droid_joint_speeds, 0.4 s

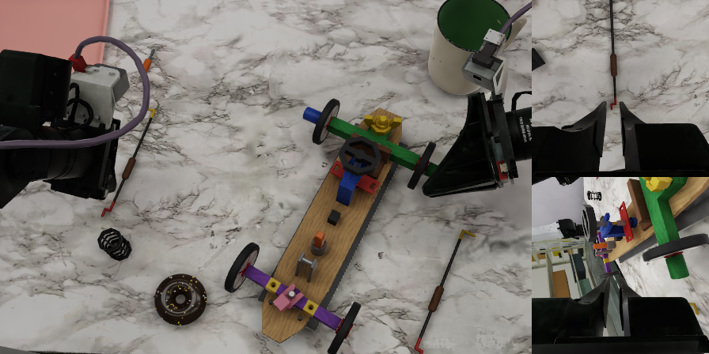R joints 1 104 63 -56 -65 -22, 258 -161 120, -4 91 -42, 25 -39 -88, 13. L joints -10 78 43 -26 3 5, 281 261 64, 46 -11 -88, -23 -97 0, 17. Camera 1 -1 697, 41 6 -91, 4 -100 -5

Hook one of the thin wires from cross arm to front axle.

[0.00, 0.00, 0.00, 0.00, 0.00, 0.00, 0.86, -0.19, -0.03, -0.06, 0.08, -0.30, -0.05, 0.82]
